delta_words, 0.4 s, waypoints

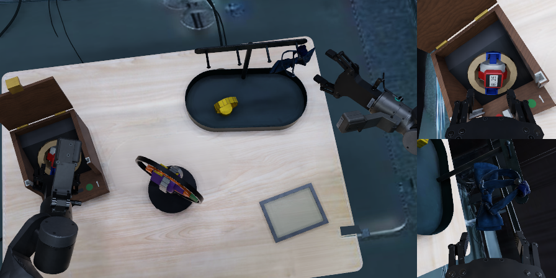R 266 1005 490, -74 11 67, 19 -91 36, 70. L -322 1001 244, -27 71 66, 91 40 -6, 50. Camera 1121, 0 95 30, 100 0 0

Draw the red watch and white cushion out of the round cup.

R right 0 tipaway 0 open 1 L right 3 down 6 near 2 tipnear 1 cw 1 tipleft 1 open 1
